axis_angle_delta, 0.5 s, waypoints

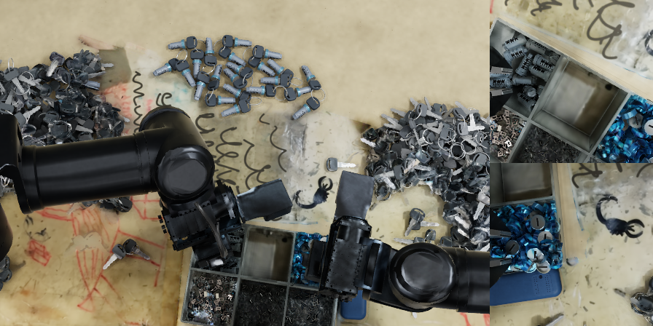R 254 -110 76, 0 1 -100, -19 -98 0, 22. L 277 73 61, -14 -4 -99, -91 -40 14, 16. Camera 154 14 1073, 26 1 -96, 5 -100 0

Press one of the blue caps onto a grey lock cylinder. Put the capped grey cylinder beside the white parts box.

right position: 0.1 -0.2 -1.1; rotation: -0.92 -0.31 0.24 0.2; gripper: 2.2
left position: -0.3 -0.2 -2.1; rotation: 0.61 0.78 0.12 1.0; gripper: 1.6
